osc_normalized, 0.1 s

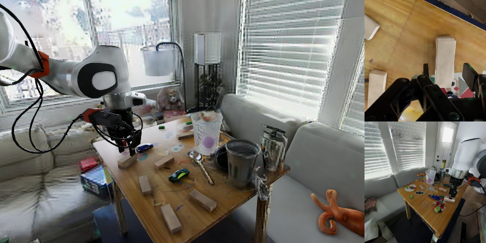R 404 134 53, 0 0 -100, -26 97 0, 50. Camera 127 -451 416, 63 67 -39, 72 -70 -4

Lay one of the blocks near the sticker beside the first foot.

[0.001, 0.000, -0.016, 0.000, 0.000, 0.000, -0.13]
